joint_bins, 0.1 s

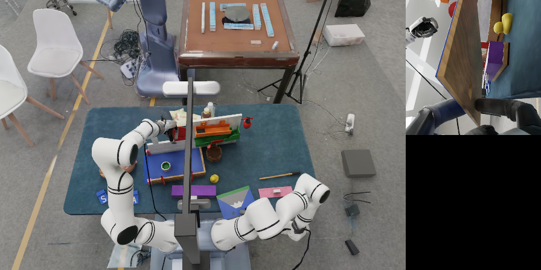R joints 28 -79 -36 -94 -94 52 129, 141 -216 63, 57 81 11, 13 4 -99, 2, tips 4 101 113, -12 106 145, -15 79 83, -30 81 74, -49 81 77. L joints -130 -51 43 -96 126 9 -129, 429 90 298, -37 -47 -80, 93 -13 -35, 27, tips 4 92 122, 27 119 145, 27 71 84, 38 80 72, 51 86 60. Camera -151 -24 1290, 52 -2 -85, -4 -100 0

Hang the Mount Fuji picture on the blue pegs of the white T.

138 134 130 118 135 121 120 0 128 128 128 128 128 128 128 128 128 128 128 128 128 128 128 129 132 127 124 128 134 132 86 128 128 128 128 128 128 128 128 128 128 128 128 128 128 128
